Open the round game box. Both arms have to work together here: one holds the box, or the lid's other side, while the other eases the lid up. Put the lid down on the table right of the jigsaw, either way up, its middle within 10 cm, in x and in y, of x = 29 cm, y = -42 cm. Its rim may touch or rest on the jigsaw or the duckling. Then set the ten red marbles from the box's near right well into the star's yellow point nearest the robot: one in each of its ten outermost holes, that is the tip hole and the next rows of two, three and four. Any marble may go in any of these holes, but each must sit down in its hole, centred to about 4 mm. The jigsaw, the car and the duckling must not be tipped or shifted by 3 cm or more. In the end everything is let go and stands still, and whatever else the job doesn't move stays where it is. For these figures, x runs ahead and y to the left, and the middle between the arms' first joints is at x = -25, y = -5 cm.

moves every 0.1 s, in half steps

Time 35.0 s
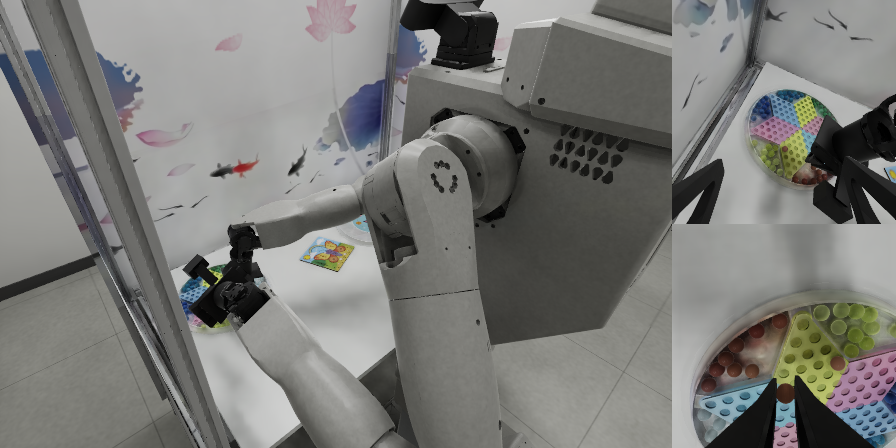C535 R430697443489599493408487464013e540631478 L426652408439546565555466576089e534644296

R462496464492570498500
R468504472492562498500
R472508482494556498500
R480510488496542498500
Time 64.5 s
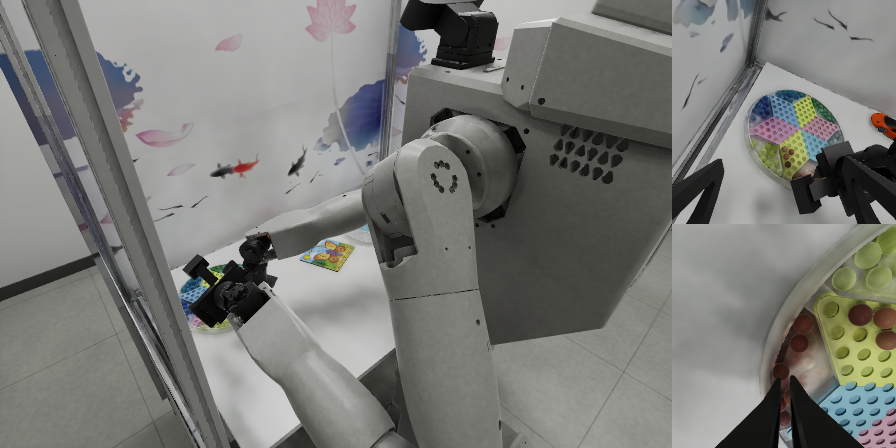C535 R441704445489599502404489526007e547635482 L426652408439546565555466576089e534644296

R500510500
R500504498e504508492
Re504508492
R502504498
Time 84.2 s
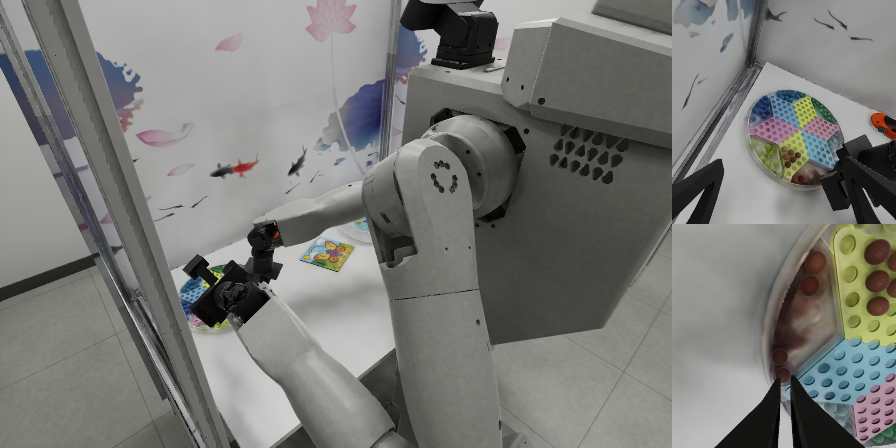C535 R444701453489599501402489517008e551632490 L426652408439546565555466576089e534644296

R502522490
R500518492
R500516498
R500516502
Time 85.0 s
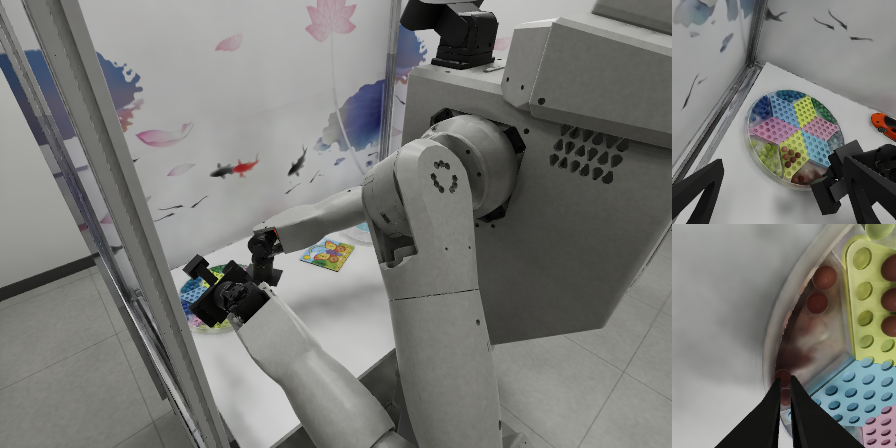C535 R444705452489599501402489517008e550634488 L426652408439546565555466576089e534644296

R502504502
R502504502
R502504502
R502504500
R502504502
hold
R500492506
R498478510500502500500
R500480506
R504486500502502500500
R500496494502500502500
R494500488
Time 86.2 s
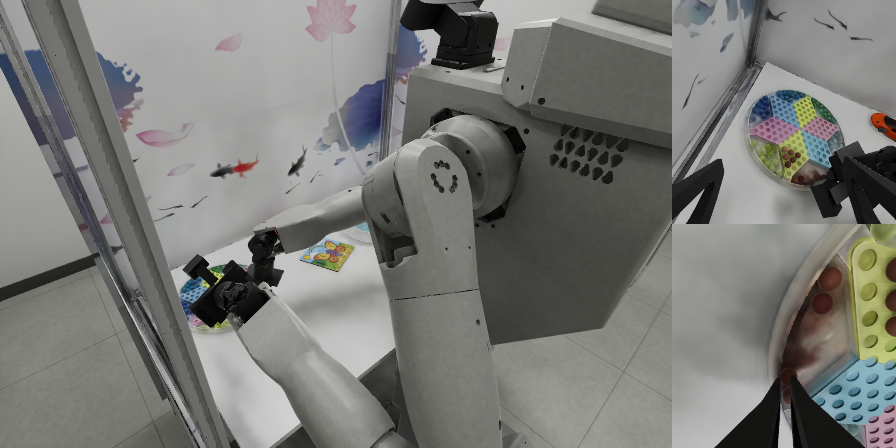C535 R445705451489599501402489517008e551634488 L426652408439546565555466576089e534644296

R494500490
R494502494
R496506498
R496506498498500502500
R500506498
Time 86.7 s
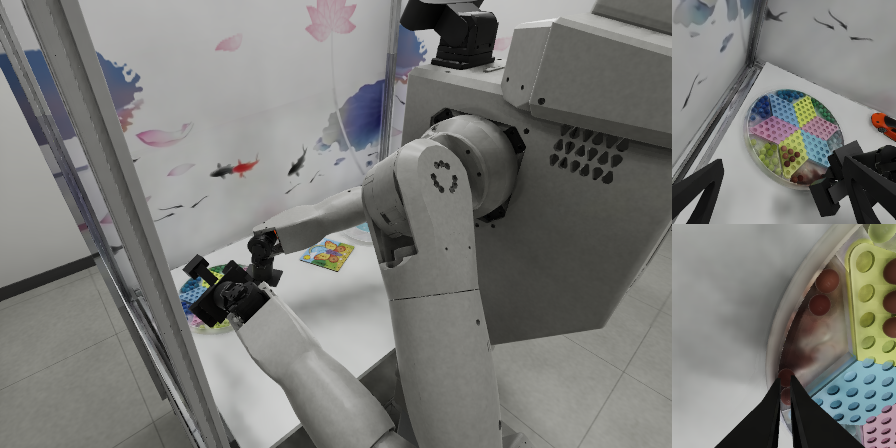C535 R444705451488599501402488517008e550634488 L426652408439546565555466576089e534644296

R500506498
R500504498
R500504498
R502506498
R502504498
R500504498
R500504498
R500492504
R498482510500502500500
R494478502
R490480498
R492492494
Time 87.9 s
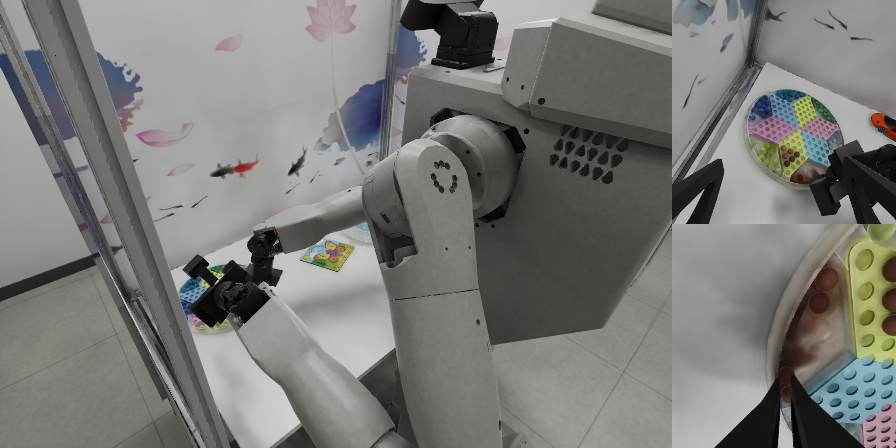C535 R444704451489599501402489517008e550634488 L426652408439546565555466576089e534644296

R496502492500498500500
R498506494
R496506498
R498506496
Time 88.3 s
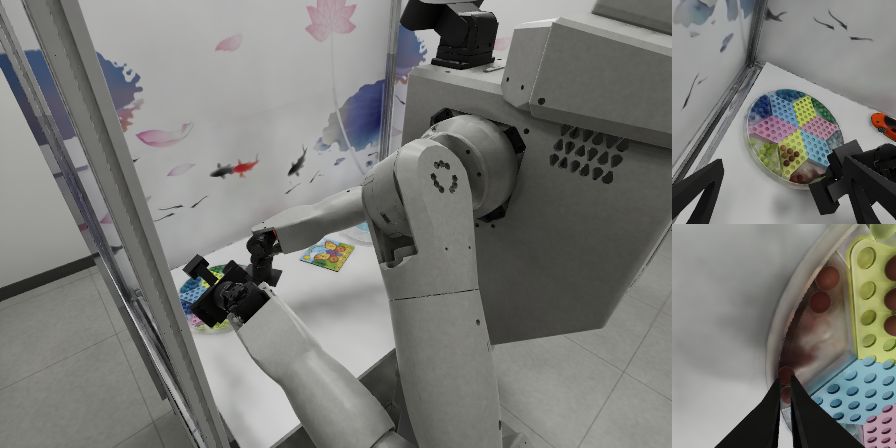C535 R443705451489599502402489517008e550634487 L426652408439546565555466576089e534644296

R500506498
R500506498
R502506498
R502506498
R502506498
R500506496
R500506496
R502506498
R502506498
R502506498
R500492504
R498480512500502500500
R498468508
R496458504
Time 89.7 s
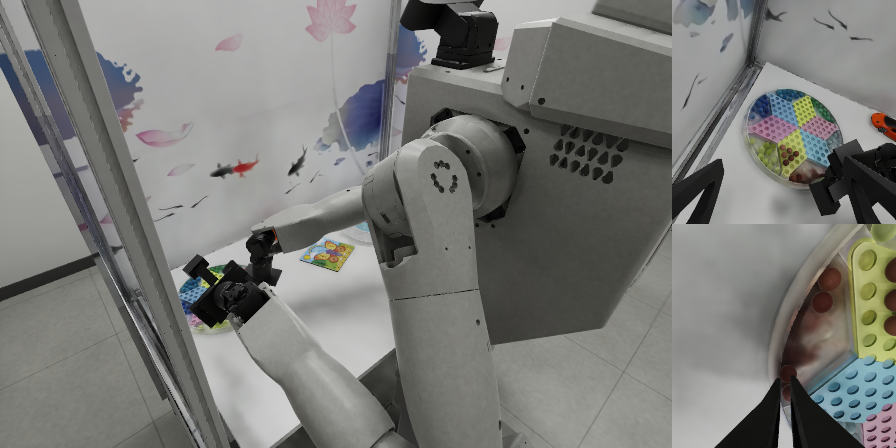C535 R443704451490599501402490517008e550634487 L426652408439546565555466576089e534644296

R492468502
R492484502
R494502494498498502500
R494510488
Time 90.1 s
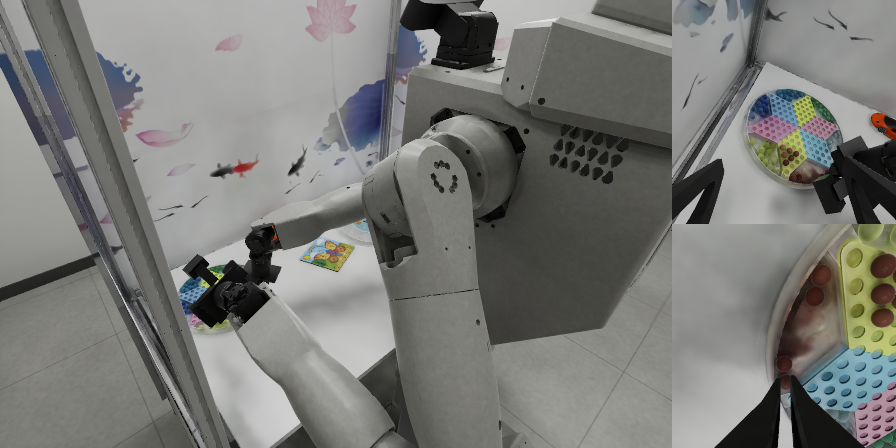C535 R443702452489599502402489516008e549633488 L426652408439546565555466576089e534644296

R496514488
R496512492
R494506492
R494504494
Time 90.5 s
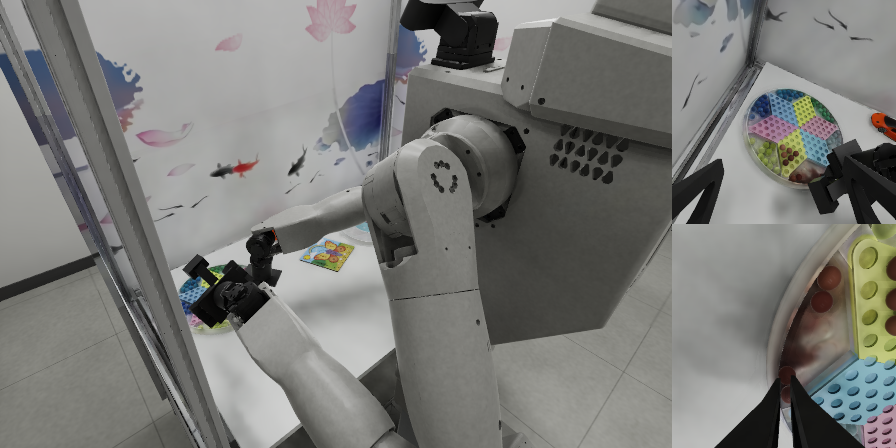C535 R443705451489599501402489517008e549634487 L426652408439546565555466576089e534644296

R496506496
R498506498
R500506498
R500506498
R500506498
R502506498
R502506498
R502506498
R502506496
R502504496
R500492504
R498480510500502500500
R492480502
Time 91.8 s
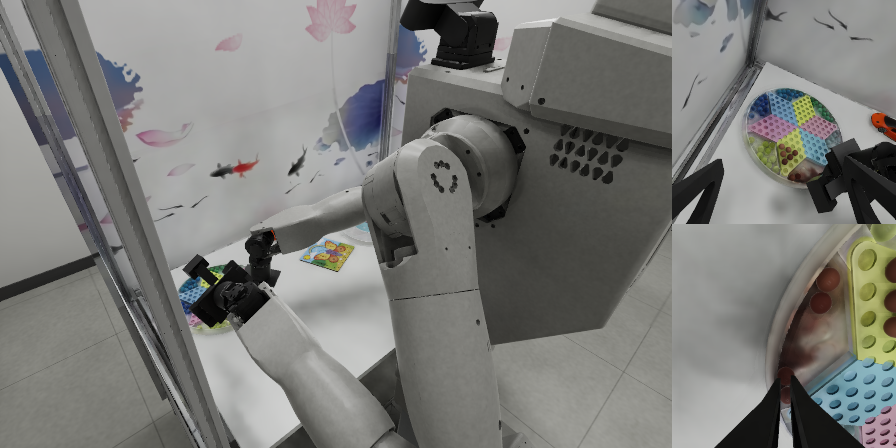C535 R442705451489599501402489517008e549634486 L426652408439546565555466576089e534644296

R488482494502500502500
R490492490
R496502492500498502500
R498504490
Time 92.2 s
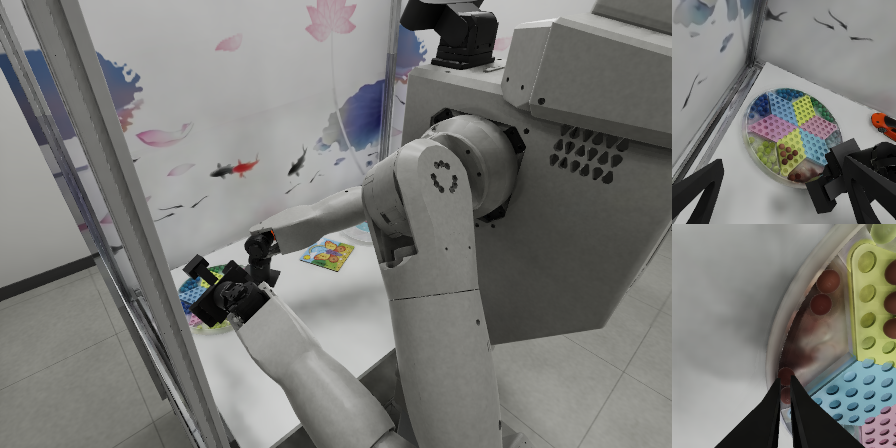C535 R442705450489599501402489517008e549634486 L426652408439546565555466576089e534644296

R498504496
R498506498
R498506498
R498506498
R500506498
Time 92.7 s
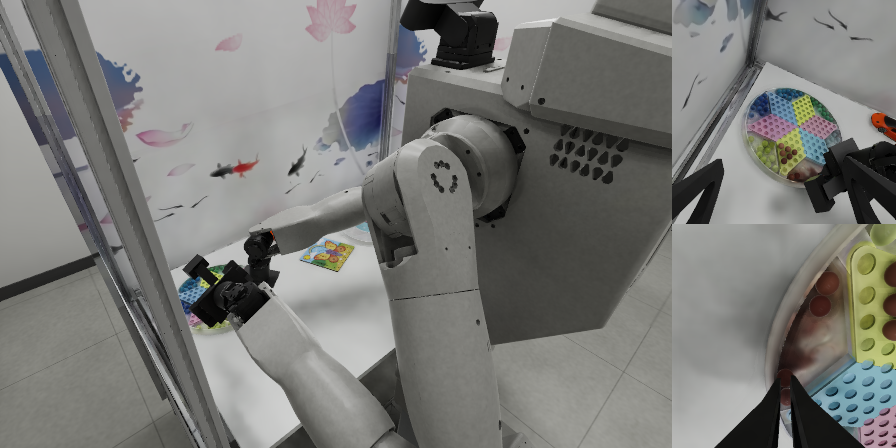C535 R442705450489599501402489517008e548634486 L426652408439546565555466576089e534644296

R500506498
R500506498
R502506498
R502506498
R502504498
R502504498
R502500496
R502496496
R502492496
R502490496
R500488496
R498486500
R496488502
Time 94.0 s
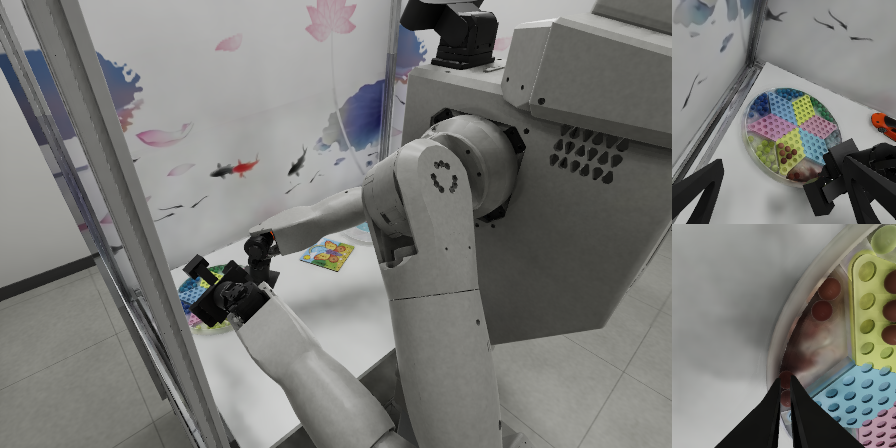C535 R442704449488599501402488516008e548634486 L426652408439546565555466576089e534644296

R496490502
R496490500
R496490500
R496490500
R498492500
R498494502
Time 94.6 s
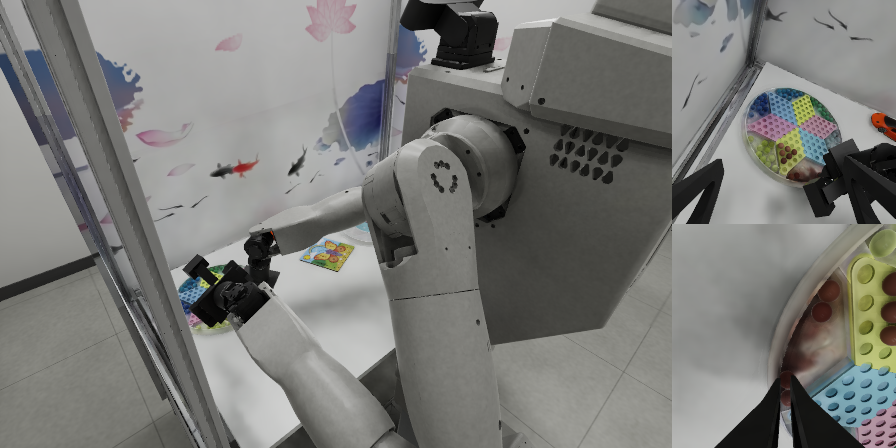C535 R442704449488599501402488516008e548634486 L426652408439546565555466576089e534644296

R498496502
hold
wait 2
R494498502498502500500
R488496504498504500500
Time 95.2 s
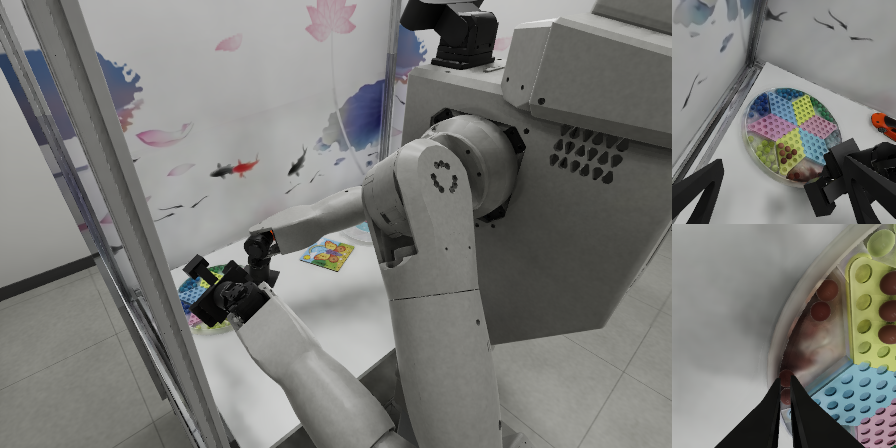C535 R442704449488599501402489516008e548633486 L426652408439546565555466576089e534644296

R492502498
R500512496500498500500
R502512492
R500510496
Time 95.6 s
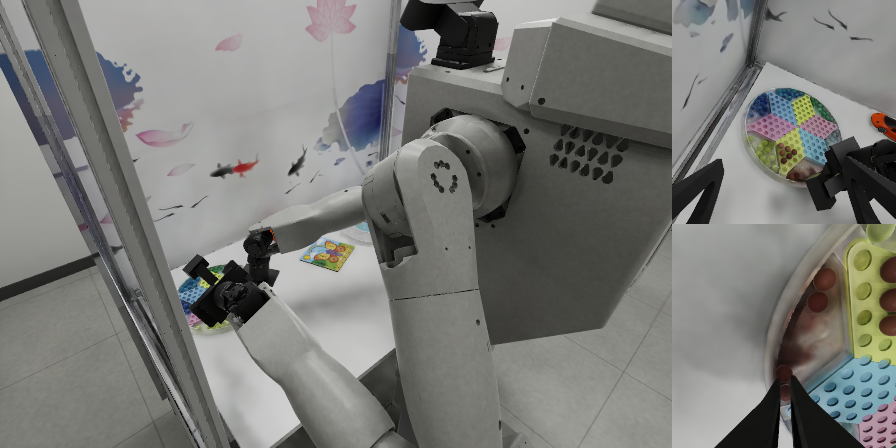C535 R441704451489599501402489517008e548633486 L426652408439546565555466576089e534644296

R498510496
R498508496
R498506496
R500504496
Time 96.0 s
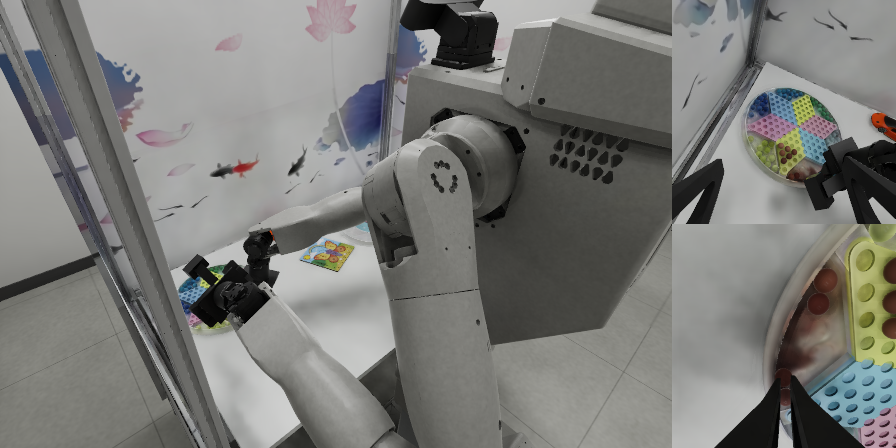C535 R441705450489599501402489517008e548634485 L426652408439546565555466576089e534644296

R500504496
R500502498
R500502496
R500502496
R500502496
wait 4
R500506502502502500500
R502510502
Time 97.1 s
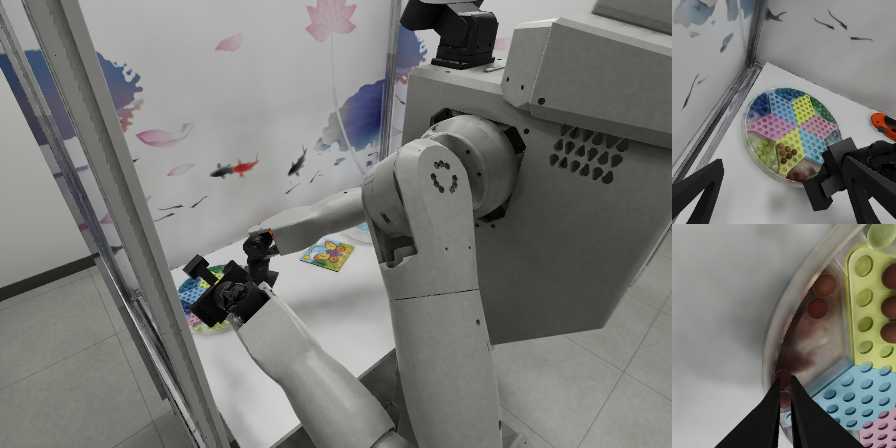C535 R441705450489599501402489517008e548634485 L426652408439546565555466576089e534644296

R494508496
R490508492
R486508492
R484508494
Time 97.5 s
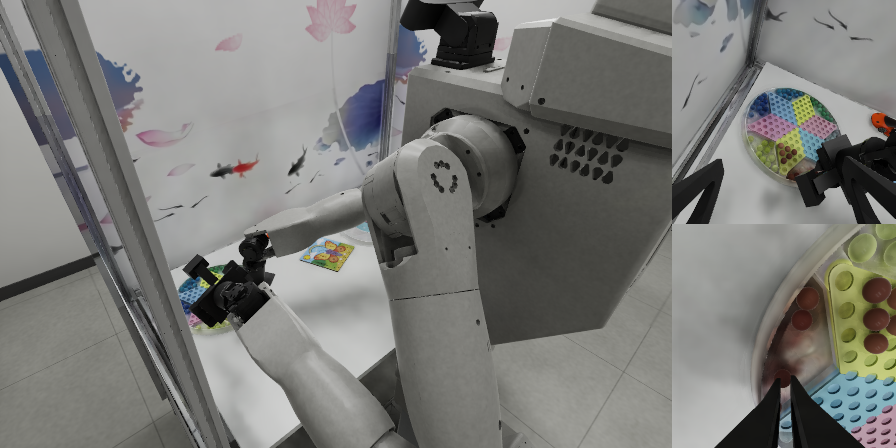C535 R438705448488599501402488517008e546634483 L426652408439546565555466576089e534644296

R490506496
R496504498
R502496500
R504486500
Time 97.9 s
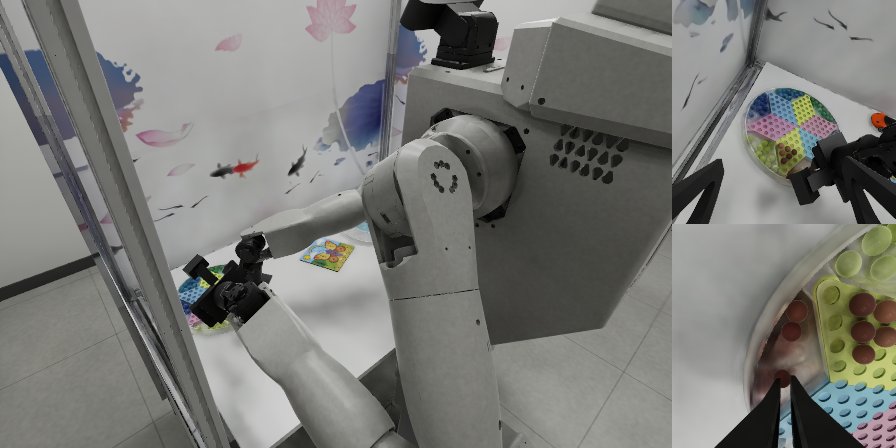C535 R436705447488599501402488517008e544633481 L426652408439546565555466576089e534644296

R500470506500510500511
R498458514498520498511
R494476510500514500507
R490494506
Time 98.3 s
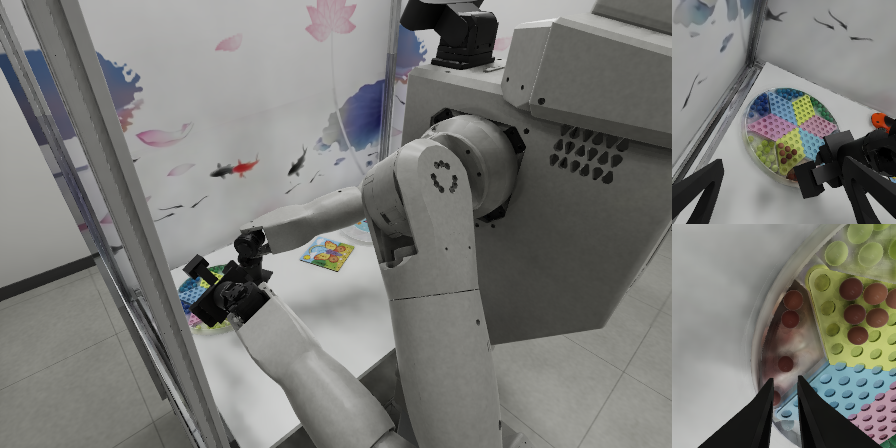C535 R437702447490600501404490525018e544632482 L426652408439546565555466576089e534644296

R494506500
R500508498
R500504500
hold
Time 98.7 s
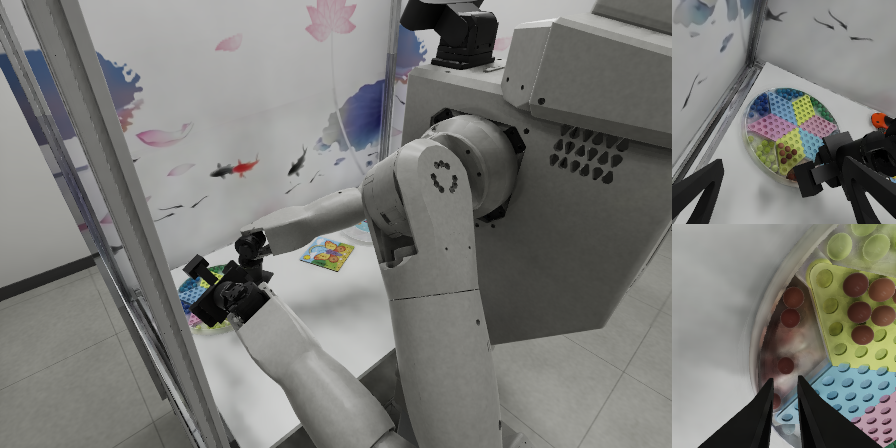C535 R438703448490599502404490525018e544633482 L426652408439546565555466576089e534644296

R496496502
R496496502
R496496500
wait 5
R502510496
R500518490
R500520490
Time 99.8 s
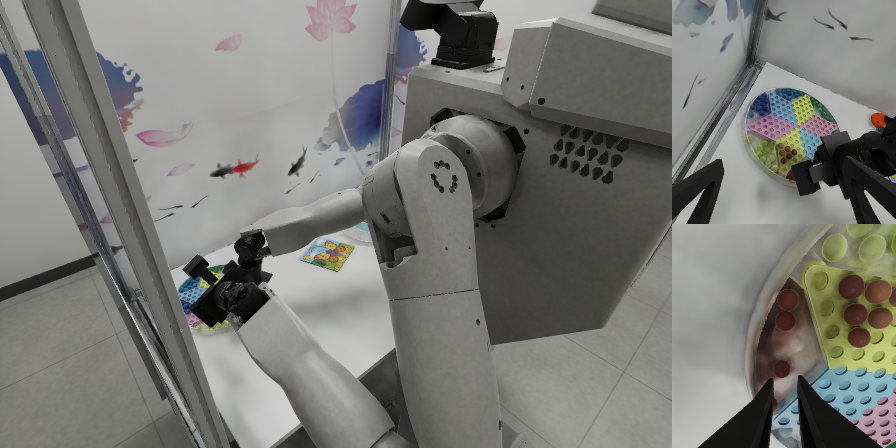C535 R437704448489599502404489526018e544633481 L426652408439546565555466576089e534644296

R502520490
R502516494
R502514498
R502510500
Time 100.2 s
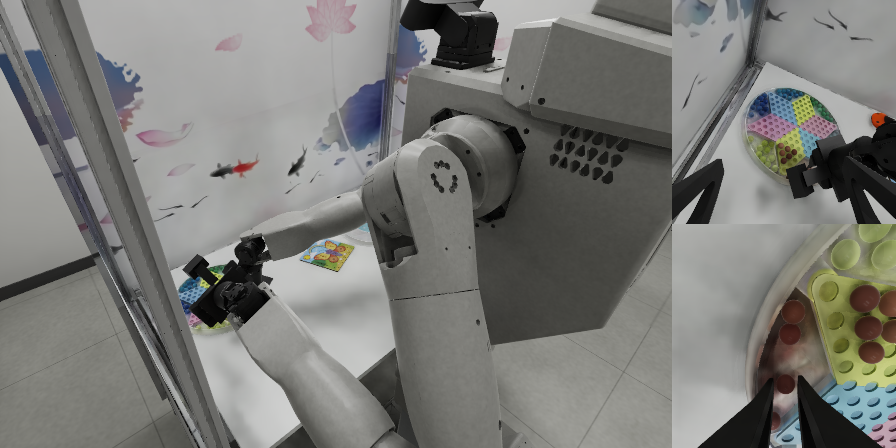C535 R437707447490599502404489526018e544634479 L426652408439546565555466576089e534644296

R502508498
R502506498500498500492
R502504498500498500492
R504500504500500498495
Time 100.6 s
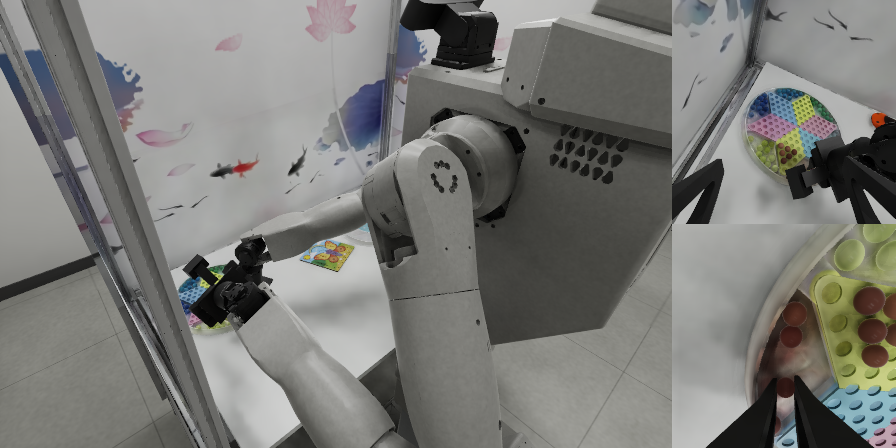C535 R437708447489599502404489526013e544634479 L426652408439546565555466576089e534644296

R506496512
R504488510
R502480506500502500500
R496472504
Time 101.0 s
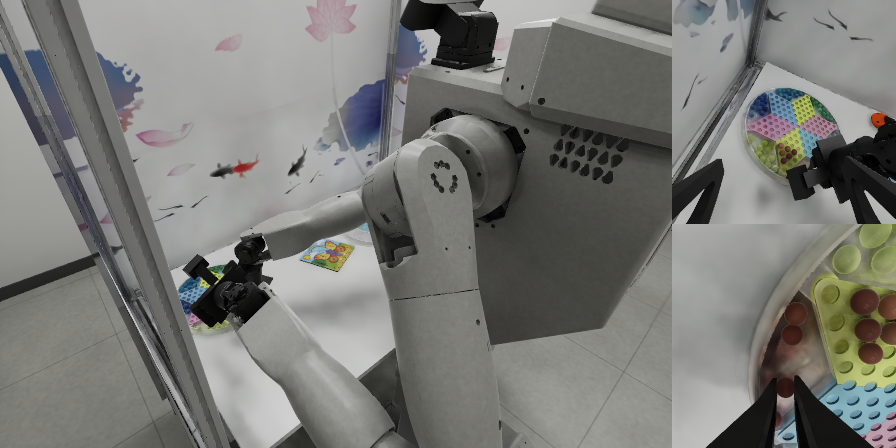C535 R437706446490599501404490526013e544634480 L426652408439546565555466576089e534644296

R498470504
R492464492498498500500
R486460478496496502500
R474466460494492504500
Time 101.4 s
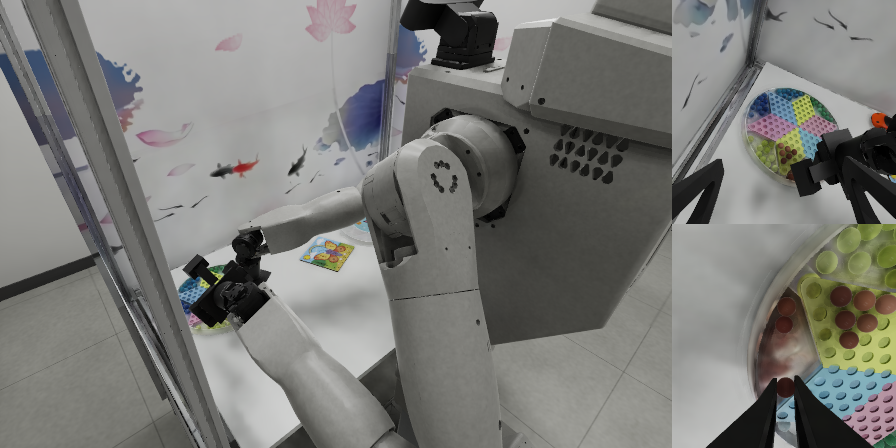C535 R436700446489599501404489525013e542632480 L426652408439546565555466576089e534644296

R468474446492490502500
R466486436492488502500
R468496442494490502500
R478508458494494502500
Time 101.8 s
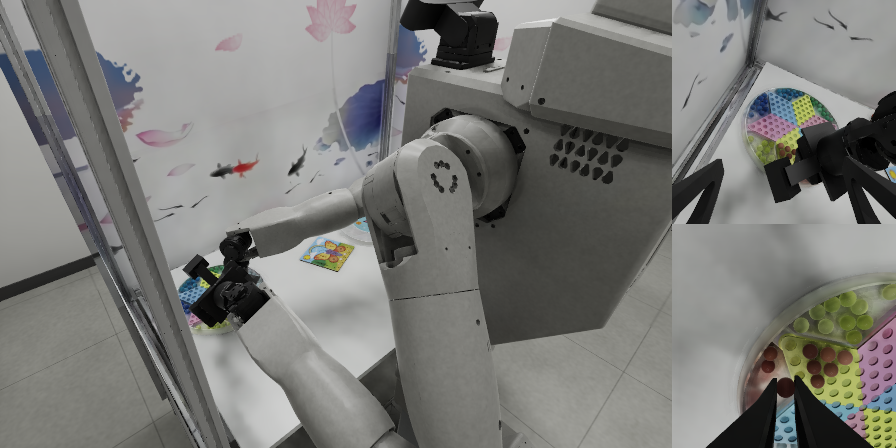C535 R429697434488599495402489518013e537631474 L426652408439546565555466576089e534644296

R484516470494496502500
R492514482
R498514494
R500506498
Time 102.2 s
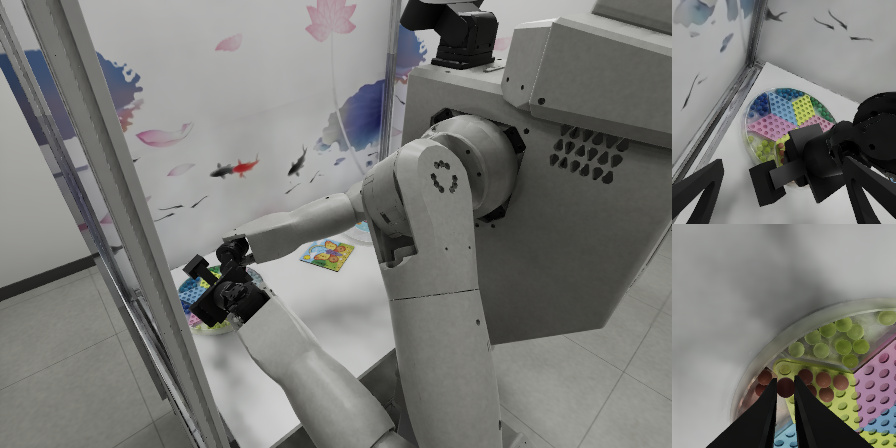C535 R428700432487599493402489517013e536631471 L426652408439546565555466576089e534644296

hold
hold
hold
R500506498
R500512496
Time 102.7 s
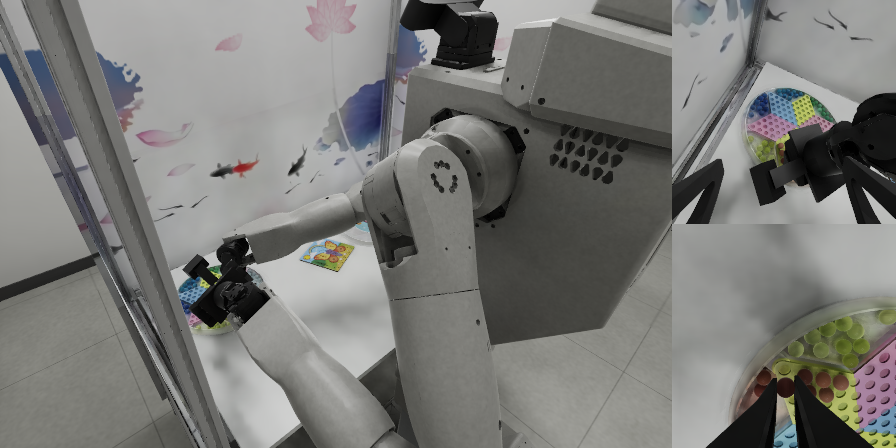C535 R428701432487599493402489517013e536631470 L426652408439546565555466576089e534644296

R500514498
R500514498
R498510496
R500508496
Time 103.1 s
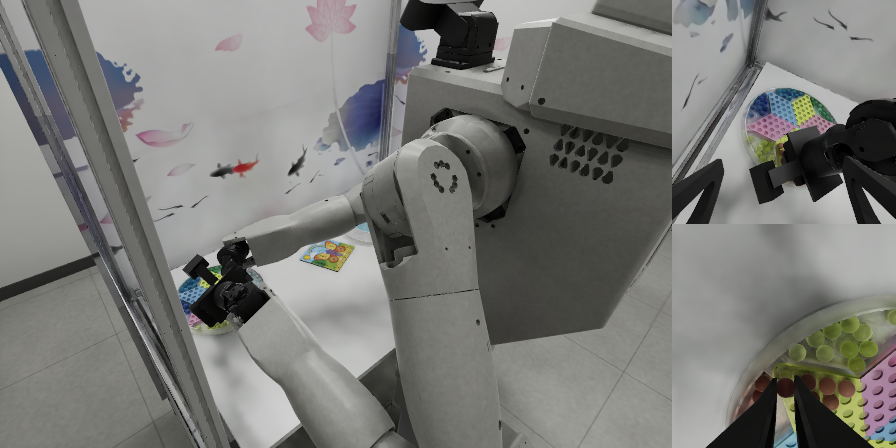C535 R427703432487599493402489518013e536632469 L426652408439546565555466576089e534644296

R498504500
R498502504
R498500502502498500504
hold
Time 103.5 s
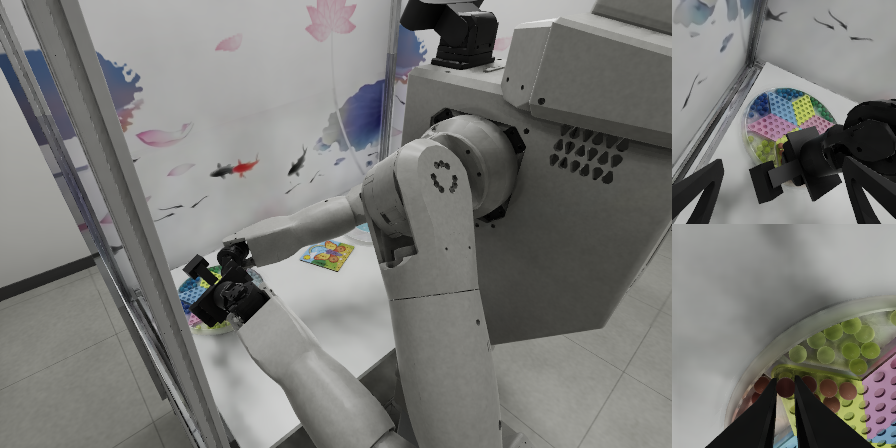C535 R427703432488599493402489517014e536632469 L426652408439546565555466576089e534644296

hold
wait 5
R502500506500502500500
R506500510
R506496508
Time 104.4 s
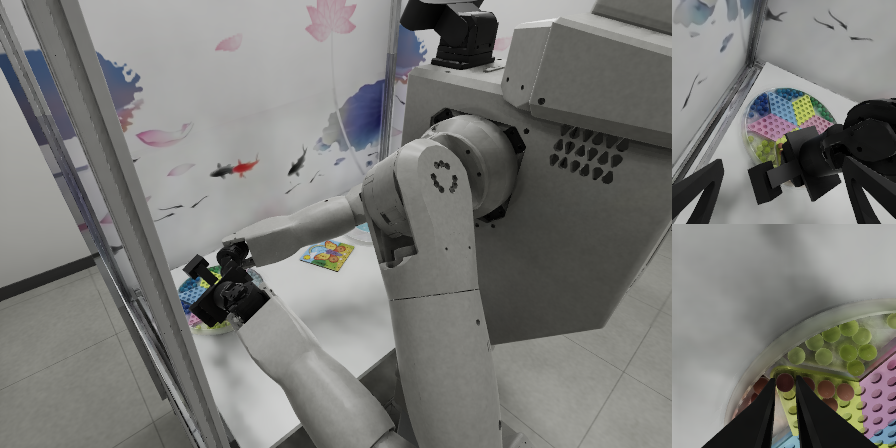C535 R427703432487599493402489517016e536632469 L426652408439546565555466576089e534644296

R502490502e496490512
R502488504e494488514
R500482506
R502480504494500500485
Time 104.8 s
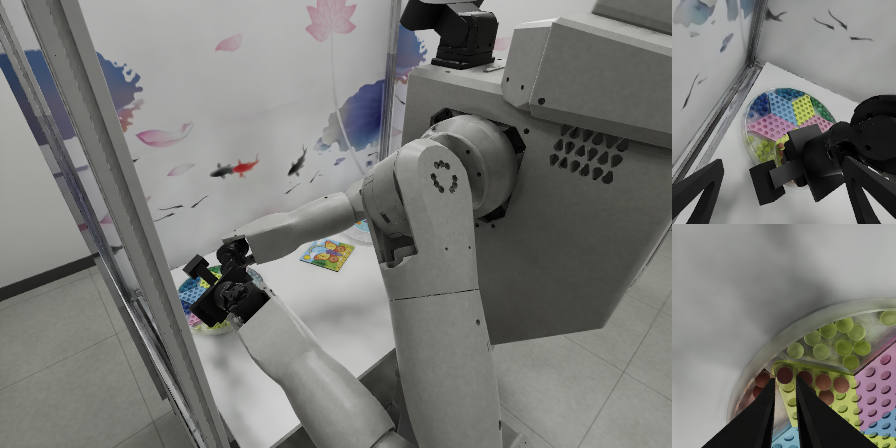C535 R427701432487599493402488517016e535630471 L426652408439546565555466576089e534644296

R506480502488498500485
R514484508480496502500
R520488512472494504500
R524498516470494504500
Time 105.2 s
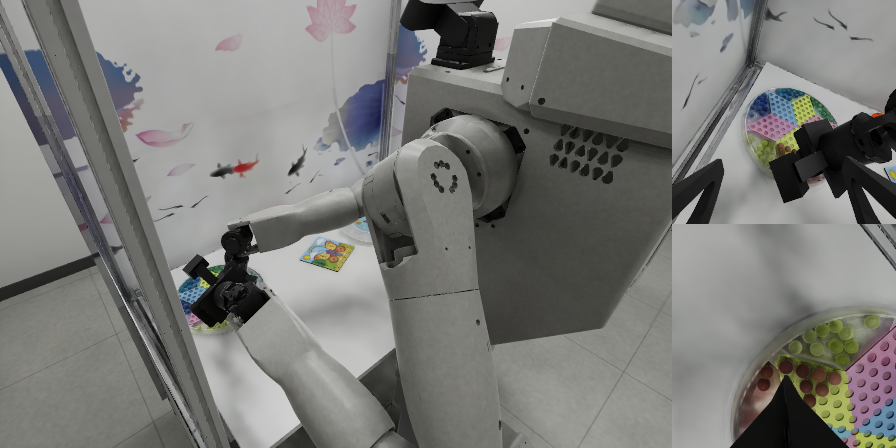C535 R429695432486596477402489514000e540632476 L426652408439546565555466576089e534644296

R530512514470494502500
R524514508476494502500
R516510504482496502500
R508518500490498502500
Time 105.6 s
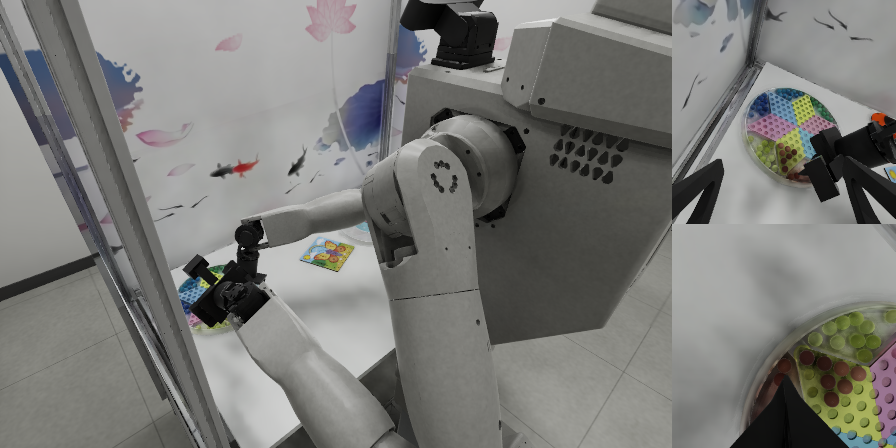C535 R433698435485592463401489512000e546636479 L426652408439546565555466576089e534644296

R502524494
R502524488
R502518490
R500510494e496496500
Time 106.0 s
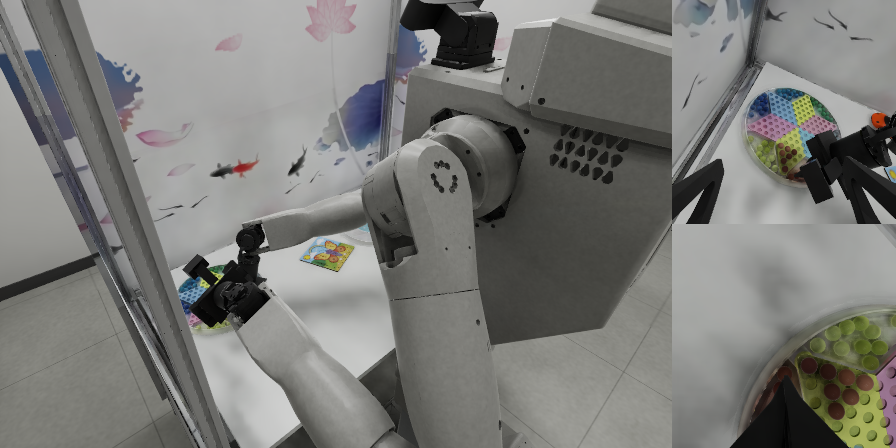C535 R433701434485591461401489513000e546637478 L426652408439546565555466576089e534644296

R500508496e496494504
R502506500
hold
hold
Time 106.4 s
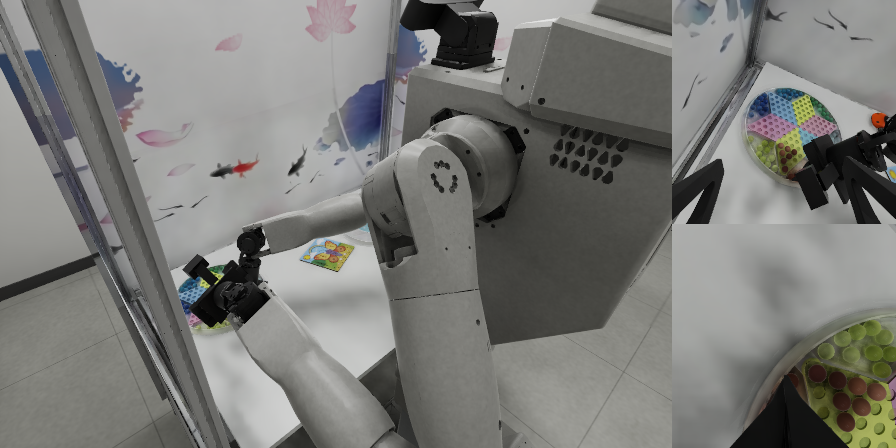C535 R434703433486591461401489512000e546637478 L426652408439546565555466576089e534644296

hold
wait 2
R498504504502502500500
R498508506
R498510504
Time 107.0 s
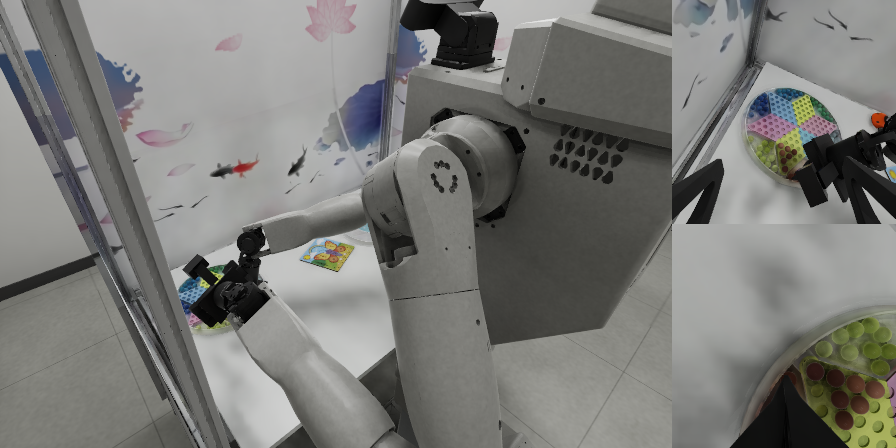C535 R433703434485591462401489513000e546637478 L426652408439546565555466576089e534644296

R500508500
R500508500
R500510500
R504512512
